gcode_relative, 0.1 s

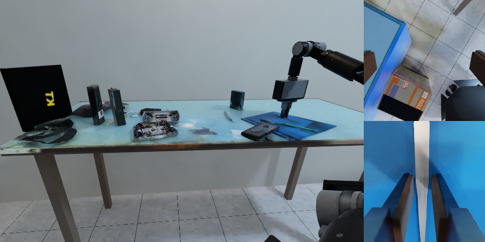R 448 -878 17, 0 0 -100, -31 -95 0, 14. L 538 428 217, 31 -2 -95, -4 -100 1, 74. Base. Head -36 22. Camera 110 -26 291, 75 -55 -37, -59 -81 0

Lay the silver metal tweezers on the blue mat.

T1 G91 G1 X0.0 Y0.0 Z0.0 A0.0 B0.0 C0.0 S23.8
